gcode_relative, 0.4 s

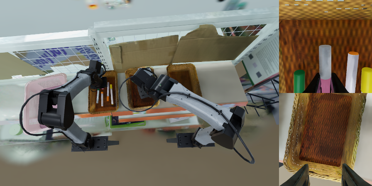R 261 -33 202, 41 14 -90, 28 -96 -2, 40. L 367 253 34, 23 1 -97, 6 -100 0, 13. Camera 1 -6 846, 35 1 -94, -4 -100 -3

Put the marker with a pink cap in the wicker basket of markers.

T1 G91 G1 X0.0 Y0.0 Z0.0 A0.0 B0.0 C0.0 S40.4
T2 G91 G1 X-0.6 Y0.0 Z-1.6 A0.2 B0.2 C-0.1 S30.4
